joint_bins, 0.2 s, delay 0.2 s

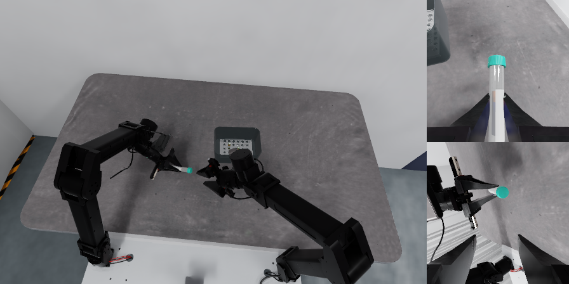R joints 38 77 47 -9 -29 77, 242 -7 156, 22 80 -55, -33 -47 -82, 50. L joints -13 110 73 -51 50 89, 309 92 81, -17 -76 -63, -97 23 -1, 16. Camera -113 -47 942, 54 2 -84, 7 -100 3

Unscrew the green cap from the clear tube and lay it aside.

127 129 128 129 125 130 144 128 123 121 133 134 125 0
